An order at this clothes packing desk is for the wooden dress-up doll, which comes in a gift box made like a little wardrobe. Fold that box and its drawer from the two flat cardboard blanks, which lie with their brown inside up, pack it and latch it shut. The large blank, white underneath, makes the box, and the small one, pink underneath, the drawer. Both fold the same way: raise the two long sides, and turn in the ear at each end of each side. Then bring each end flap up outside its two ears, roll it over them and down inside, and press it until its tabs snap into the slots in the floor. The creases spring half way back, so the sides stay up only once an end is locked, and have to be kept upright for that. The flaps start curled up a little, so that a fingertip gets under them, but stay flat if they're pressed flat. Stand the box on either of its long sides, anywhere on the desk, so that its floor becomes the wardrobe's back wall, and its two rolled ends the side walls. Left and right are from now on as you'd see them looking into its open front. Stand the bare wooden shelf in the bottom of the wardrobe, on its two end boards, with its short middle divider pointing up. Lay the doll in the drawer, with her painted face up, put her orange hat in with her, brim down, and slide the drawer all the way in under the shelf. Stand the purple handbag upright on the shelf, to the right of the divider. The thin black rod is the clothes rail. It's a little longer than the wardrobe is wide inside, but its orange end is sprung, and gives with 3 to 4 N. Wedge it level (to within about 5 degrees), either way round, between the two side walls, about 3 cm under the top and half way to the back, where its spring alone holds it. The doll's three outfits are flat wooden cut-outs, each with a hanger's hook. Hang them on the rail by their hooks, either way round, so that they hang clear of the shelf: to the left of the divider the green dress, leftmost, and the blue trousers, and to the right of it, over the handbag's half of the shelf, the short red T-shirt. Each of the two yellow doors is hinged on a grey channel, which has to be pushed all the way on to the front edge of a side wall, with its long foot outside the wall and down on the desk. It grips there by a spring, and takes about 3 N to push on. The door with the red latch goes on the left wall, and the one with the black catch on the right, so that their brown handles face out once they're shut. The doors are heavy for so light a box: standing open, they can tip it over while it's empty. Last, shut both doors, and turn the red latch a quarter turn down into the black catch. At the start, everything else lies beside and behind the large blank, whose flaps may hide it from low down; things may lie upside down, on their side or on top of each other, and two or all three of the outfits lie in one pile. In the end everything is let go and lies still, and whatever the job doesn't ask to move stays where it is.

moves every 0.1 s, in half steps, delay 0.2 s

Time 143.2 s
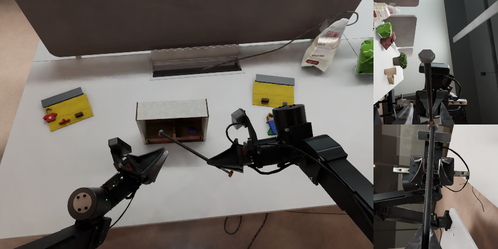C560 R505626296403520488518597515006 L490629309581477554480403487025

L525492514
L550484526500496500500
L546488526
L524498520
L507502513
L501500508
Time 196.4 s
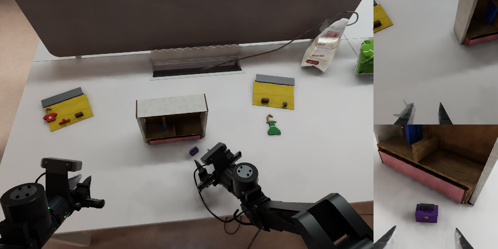C560 R507682327439538570575500566053 L434650300509564576599501487022

R478522524
R471528530
R471528532500504500500
R480522526
R486518519
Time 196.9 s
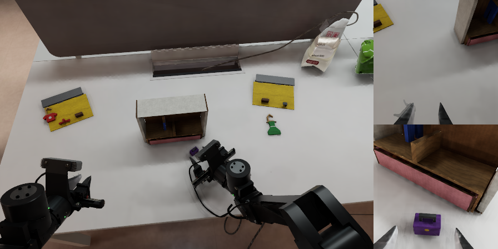C560 R502686332439538569575500566053 L434650300509564576599501487022

R495508512
R500504504
R502504500498502500463
R502504500498502500463
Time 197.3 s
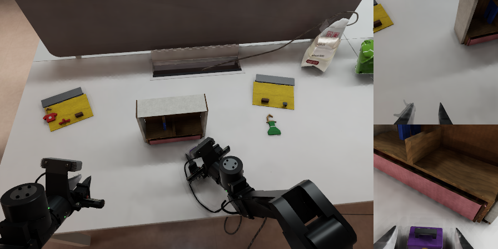C560 R500689335439537570575499566053 L434650300509564576599501487022

R502504500498502500477
R502504500498502500490
R502502500498502498490
R502502500498502498490
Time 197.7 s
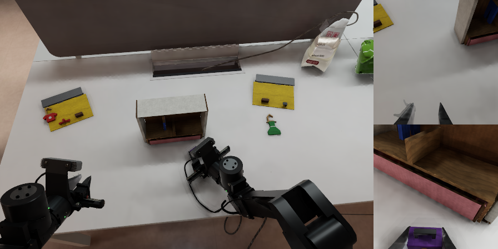C560 R500689335439537570576500565027 L434650300509564576599501487022

R502474500
R502442498
R500436502498518500490
R498448506498532502490
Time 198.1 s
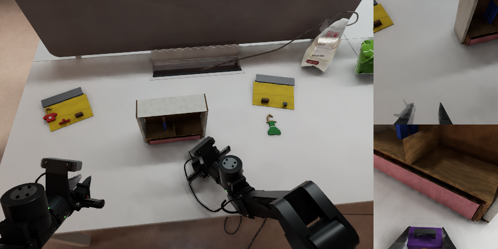C560 R500687335441539570576500565027 L434650300509564576599501487022

R499476508496550500490
R505482512498560502490
R509480515502566502490
R509482515504566504490
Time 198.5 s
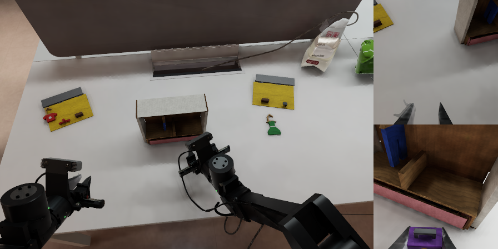C560 R500679336458541581588500547027 L434650300509564576599501487022

R511494509502544502490
R512500503500520500490
R508500503
R506496504
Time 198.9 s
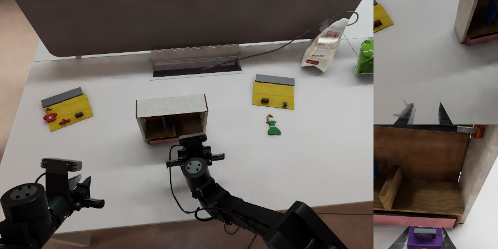C560 R501677339485539591599499516027 L434650300509564576599501487022

R500496502
hold
hold
hold
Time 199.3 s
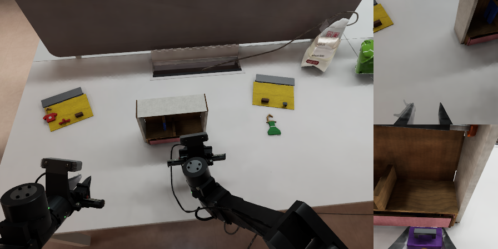C560 R502677339487539591599499514027 L434650300509564576599501487022

hold
R498502526502500500490
R496504548
R496506546502500500490
R497506538
R492504529
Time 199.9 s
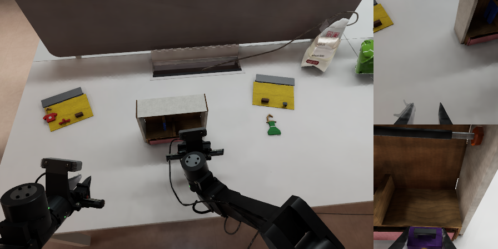C560 R501677343487537592599500514027 L434650300509564576599501487022

R494504526502498498490
R496504522
R497504518
R495498514
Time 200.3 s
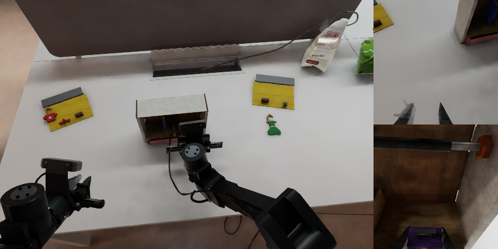C560 R501678351489536592599500512027 L434650300509564576599501487022

R497500512
R497504514
R497504516
R497502512
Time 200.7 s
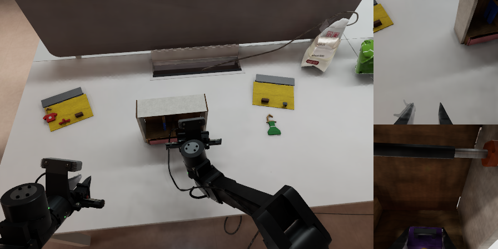C560 R500678354489536593599500512027 L434650300509564576599501487022

R498502506500498498514
R498502502500498500511
R498502500500498500506
hold
